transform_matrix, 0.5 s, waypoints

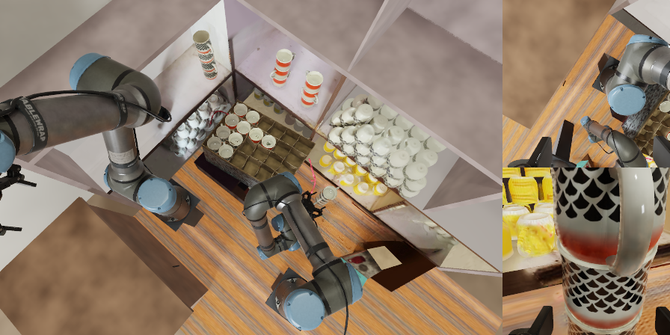R 487 -219 62, 86 -41 -31, -43 -90 0, 87. L -163 365 1017, 9 -15 -98, 86 50 0, 87. Camera 47 -66 1603, 23 17 -96, 59 -81 0
right matrix: 0.286 -0.427 0.858 0.487 -0.130 -0.904 -0.406 -0.219 0.949 0.004 -0.314 0.062; gripper: 0.087
left matrix: -0.496 0.864 0.088 -0.163 0.850 0.504 -0.152 0.365 -0.176 0.000 -0.984 1.017; gripper: 0.087

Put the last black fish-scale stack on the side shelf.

right matrix: 0.281 -0.427 0.860 0.500 -0.130 -0.904 -0.406 -0.226 0.951 0.002 -0.310 0.057; gripper: 0.045
left matrix: -0.496 0.864 0.089 -0.163 0.850 0.504 -0.152 0.365 -0.176 0.000 -0.984 1.017
